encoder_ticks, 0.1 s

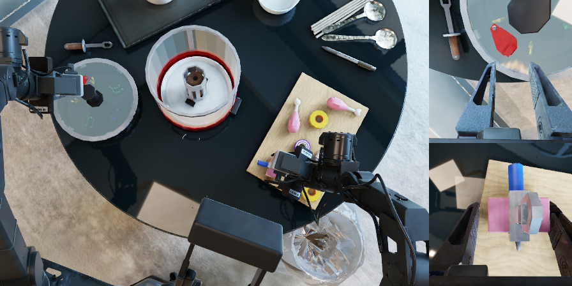R joints 22 116 -76 8 30 -69, 374 -82 27, -1 68 -73, 100 2 0, 59. L joints 27 93 -65 18 -27 92, 372 430 122, 33 -11 -94, -91 -30 -29, 32. Camera 239 19 960, 15 6 -99, 34 -94 0
2296,3363,1181,2137,2385,1258,59,2360,3105,1308,2257,1738,3089,32

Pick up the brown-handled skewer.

2296,3363,1181,2137,2385,1258,60,2341,3162,1217,2287,1784,3061,32
